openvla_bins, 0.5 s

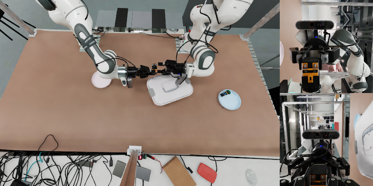R 88 -136 712, 100 1 0, 0 31 95, 29. L 111 -166 714, -100 -4 1, 1 -32 -95, 89. Camera 933, 0 -33 -95

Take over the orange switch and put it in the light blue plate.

128 128 128 128 128 129 0 127 128 128 128 128 128 255
